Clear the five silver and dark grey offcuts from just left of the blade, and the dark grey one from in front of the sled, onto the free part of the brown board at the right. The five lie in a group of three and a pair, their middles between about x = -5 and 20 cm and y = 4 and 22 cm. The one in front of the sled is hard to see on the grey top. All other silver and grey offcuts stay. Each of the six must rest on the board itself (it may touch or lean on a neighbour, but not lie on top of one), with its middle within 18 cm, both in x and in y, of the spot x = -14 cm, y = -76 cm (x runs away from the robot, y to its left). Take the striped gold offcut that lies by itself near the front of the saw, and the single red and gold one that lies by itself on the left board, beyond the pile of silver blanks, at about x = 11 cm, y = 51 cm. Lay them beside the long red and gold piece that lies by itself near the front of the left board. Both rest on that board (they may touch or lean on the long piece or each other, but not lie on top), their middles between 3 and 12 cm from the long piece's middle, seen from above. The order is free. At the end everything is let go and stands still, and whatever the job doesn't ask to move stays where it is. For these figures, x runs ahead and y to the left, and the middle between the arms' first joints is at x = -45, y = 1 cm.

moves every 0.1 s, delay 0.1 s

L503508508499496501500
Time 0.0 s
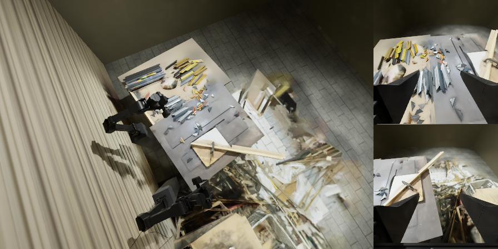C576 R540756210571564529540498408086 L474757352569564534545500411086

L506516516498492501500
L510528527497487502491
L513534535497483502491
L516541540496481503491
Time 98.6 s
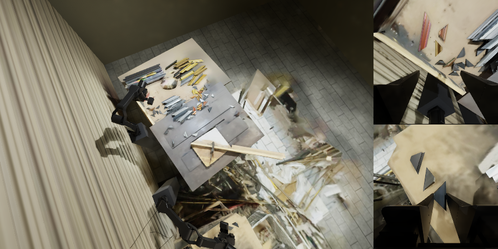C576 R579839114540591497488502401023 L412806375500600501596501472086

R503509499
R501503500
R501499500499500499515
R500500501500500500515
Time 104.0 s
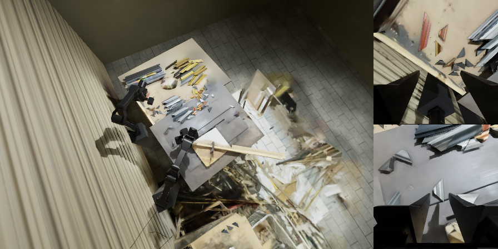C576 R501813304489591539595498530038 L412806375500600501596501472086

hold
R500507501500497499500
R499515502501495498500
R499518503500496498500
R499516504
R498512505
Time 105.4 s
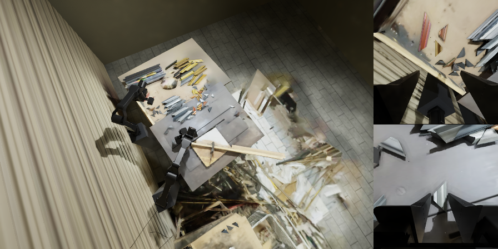C576 R500824308489591539594496535030 L412806375500600501596501472086

R499501500500500500492
R500501499500500500495
R500501499500500500492
R500501500500500500495
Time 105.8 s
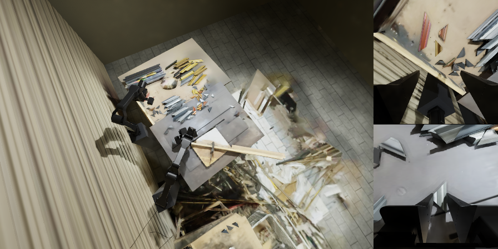C576 R499824308489591539594496535026 L412806375500600501596501472086

R500500500500500500495
R501495499500500500492
R501490498500500500495
R501484497500500500495
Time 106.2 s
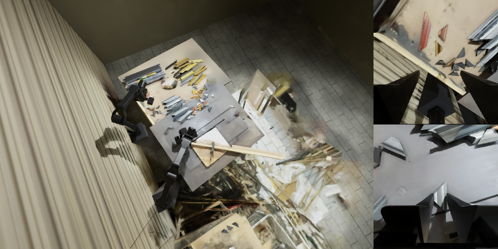C576 R500823307489592538594497535024 L412806375500600501596501472086

R501479497501500500506
R501486498
R500495500
hold
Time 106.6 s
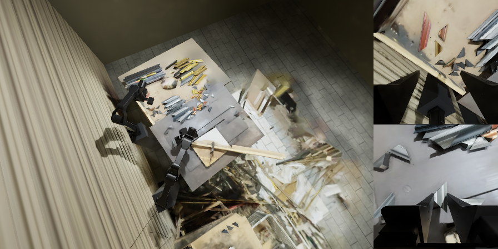C576 R500818306489591539594497534024 L412806375500600501596501472086

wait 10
R502490492
R505480486500502500500
R511476468499507500500
R515478453499512500500
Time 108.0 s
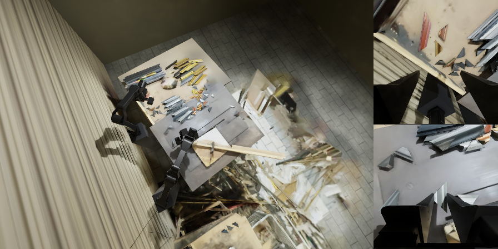C576 R501811301490591540595496532024 L412806375500600501596501472086

R520487441499515500500
R521494437500515501500
R520500435500515501500
R520502435499517501500
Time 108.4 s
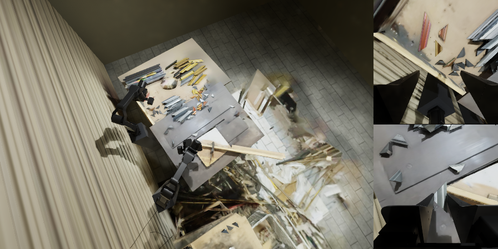C576 R510806276499591541599496511024 L412806375500600501596501472086

R520502435499518500500
R521502435500519500500
R521501434500521500500
R521501435500523501500
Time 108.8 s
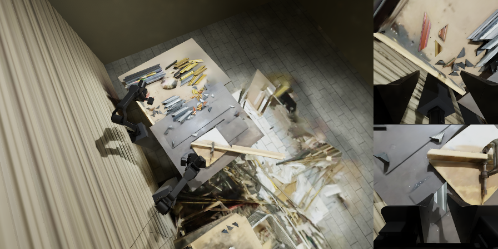C576 R519806249510591539599496484024 L412806375500600501596501472086

R520501435500524501500
R521502435500525501500
R521501434500526500500
R520501434499527500500
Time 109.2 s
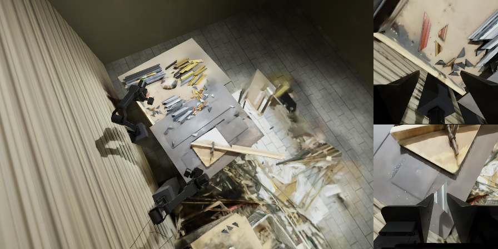C576 R527806223522591534587497451024 L412806375500600501596501472086

R520501434500528500500
R521501433500529500500
R520501433500529501500
R521500434500529500500
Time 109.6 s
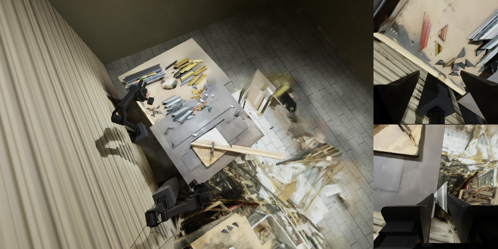C576 R535806195534591522561497421024 L412806375500600501596501472086

R520500434500528500500
R520499434500528500500
R520500434500527500500
R521500434501526500500
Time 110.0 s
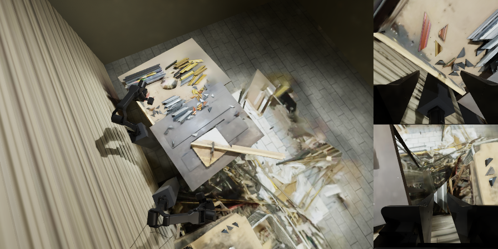C576 R543806169540591508527497404024 L412806375500600501596501472086

R521500433501525500500
R520500434500524500500
R520507436500522500500
R521512436500521500500
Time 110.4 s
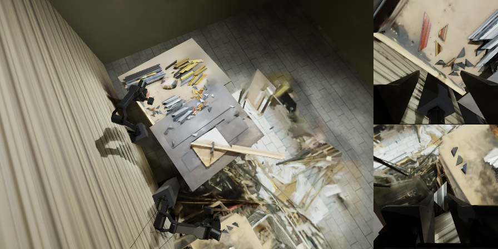C576 R551807142540591494493497400024 L412806375500600501596501472086

R521522439500518500500
R522529443500517499500
R521539448500515500500
R521544453500513500500
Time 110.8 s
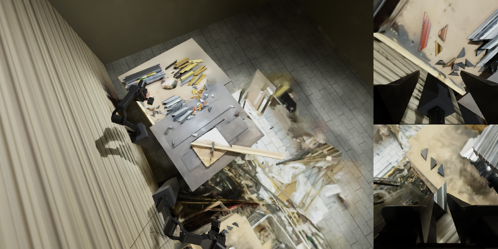C576 R559818118538591485469497405024 L412806375500600501596501472086

R517542462500510500500
R514537469500508500500
R510529481500505500500
R507524490
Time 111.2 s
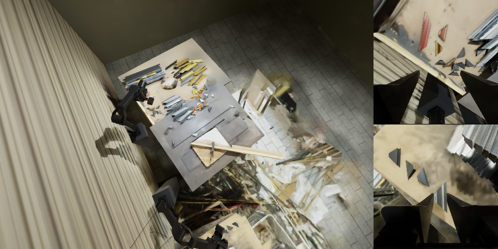C576 R564834106536591481459497409024 L412806375500600501596501472086

R504520497
R503518498
R502511499
R500505500
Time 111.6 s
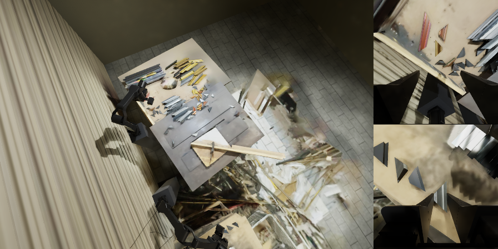C576 R566841105536591481458497409024 L412806375500600501596501472086

R500500500500500500515
R500500501500500500515
R499500500500500500509
hold
